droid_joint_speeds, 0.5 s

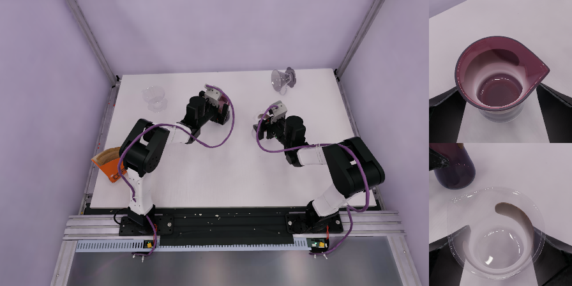R joints 17 92 29 50 -11 -3, 390 -149 94, 84 48 -23, 50 -87 -1, 69. L joints -30 115 62 39 6 3, 477 24 93, 78 -58 -24, -60 -80 -2, 85. Camera -171 23 939, 48 3 -87, -1 -100 -4

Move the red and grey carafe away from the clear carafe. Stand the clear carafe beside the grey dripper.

[-0.02, -0.14, -0.06, -0.07, -0.02, -0.02, 0.00, 0.00, 0.09, 0.11, -0.01, -0.01, 0.00, 0.47]
